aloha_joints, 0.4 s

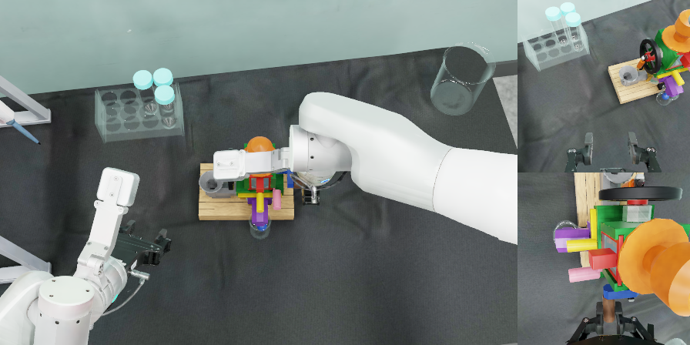R joints 100 13 -120 -74 52 52 36, 527 -58 124, 26 -2 -96, 96 -9 26, 13. L joints -13 62 23 -125 -90 51 33, 447 203 172, 66 -26 -71, -38 -93 0, 43. Camera 86 69 1083, 44 -5 -90, -11 -99 0
[-0.233, 1.082, 0.393, -2.179, -1.566, 0.884, 0.577, 0.61, 1.749, 0.219, -2.087, -1.300, 0.905, 0.916, 0.623, 0.19]

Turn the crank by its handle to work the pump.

[-0.233, 1.082, 0.393, -2.179, -1.566, 0.884, 0.577, 0.60, 1.787, 0.216, -2.089, -1.299, 0.903, 0.915, 0.660, 0.00]
